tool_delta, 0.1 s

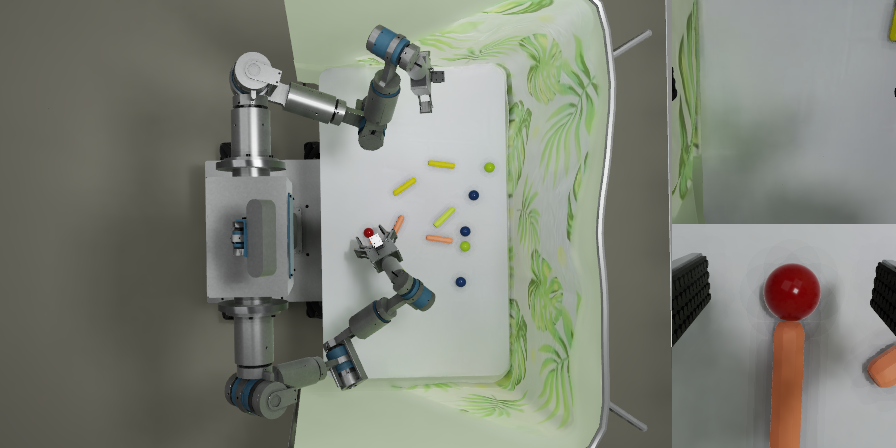R 151 1929 -31, -17 92 34, 89 -1 46, 72. L 289 1658 363, 28 96 2, 4 2 -100, 92. Camera 1991, 2 100 0, 100 -2 0

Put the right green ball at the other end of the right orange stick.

R502501495500500500503 L500500500500500500500
